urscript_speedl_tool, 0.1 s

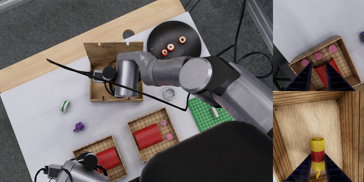R -51 1107 222, -16 98 12, 12 -11 99, 30. L -173 1070 -92, -17 99 2, 9 -1 100, 33. Camera 1129, 0 99 17, 100 0 0

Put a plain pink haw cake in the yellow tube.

speedl(in_tool([-0.001, -0.008, -0.003, 0.01, 0.01, 0.04]), a=5) # right
rq_move(212) # right
speedl(in_tool([0.000, 0.000, 0.000, 0.00, 0.00, 0.00]), a=5) # left
rq_move(173) # left
